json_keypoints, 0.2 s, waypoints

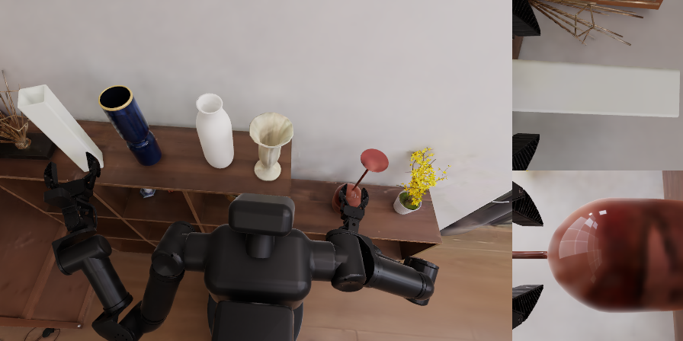R 416 -409 211, 98 -20 -4, 20 98 0, 68. L 292 641 558, 91 39 17, 39 -92 4, 105. Camera -175 4 1358, 49 2 -87, 7 -100 1
{"right": {"points": [298.9, -386.0, 216.2, 407.8, -452.8, 211.2, 425.1, -366.1, 211.3]}, "left": {"points": [182.9, 594.1, 537.7, 316.0, 583.3, 560.1, 267.2, 698.5, 555.5]}}

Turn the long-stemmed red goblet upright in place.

{"right": {"points": [316.1, -390.9, 217.0, 428.1, -442.2, 212.9, 439.2, -386.7, 213.1]}, "left": {"points": [182.9, 594.2, 537.6, 316.0, 583.5, 560.0, 267.2, 698.7, 555.3]}}
